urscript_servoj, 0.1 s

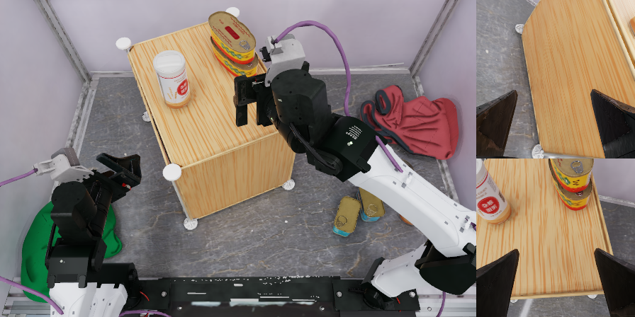R joints 53 83 98 -32 30 14, 311 -19 410, 90 37 -25, 35 -93 -10, 84. L joints 0 21 33 -23 -2 -35, 237 292 254, 98 4 -20, 15 -82 56, 84. Camera -156 1 961, 50 3 -86, 1 -100 -3
servoj([0.9319, 1.4477, 1.7189, -0.5594, 0.5239, 0.2479]) # right
rq_move(0) # right
servoj([-0.0056, 0.3653, 0.5818, -0.4036, -0.0392, -0.6066]) # left
rq_move(0) # left

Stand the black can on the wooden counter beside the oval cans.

servoj([0.9366, 1.4047, 1.6805, -0.7257, 0.6741, 0.3706]) # right
